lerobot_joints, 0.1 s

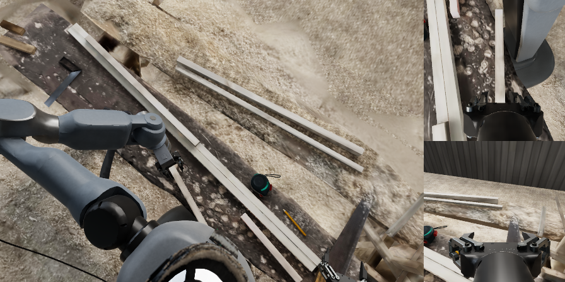R joints -117 70 70 136 26 -28 -30, 311 -328 185, 80 23 -55, 29 -96 2, 103. L joints 126 -4 -56 -124 1 5 53, 177 263 37, -12 -33 -94, -94 35 -1, 46. Camera 123 46 1211, 20 16 -97, 63 -77 0
{"right_j1.pos": -116.6, "right_j2.pos": 70.1, "right_j3.pos": 70.4, "right_j4.pos": 136.1, "right_j5.pos": 26.1, "right_j6.pos": -27.8, "right_j7.pos": -30.3, "right_grip.pos": 100, "left_j1.pos": 126.4, "left_j2.pos": -3.7, "left_j3.pos": -55.9, "left_j4.pos": -124.4, "left_j5.pos": 0.6, "left_j6.pos": 5.2, "left_j7.pos": 52.6, "left_grip.pos": 45}

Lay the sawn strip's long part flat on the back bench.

{"right_j1.pos": -116.6, "right_j2.pos": 70.1, "right_j3.pos": 70.4, "right_j4.pos": 136.1, "right_j5.pos": 26.1, "right_j6.pos": -27.8, "right_j7.pos": -30.3, "right_grip.pos": 100, "left_j1.pos": 127.4, "left_j2.pos": -1.0, "left_j3.pos": -54.0, "left_j4.pos": -122.9, "left_j5.pos": -0.4, "left_j6.pos": 5.0, "left_j7.pos": 49.1, "left_grip.pos": 44}
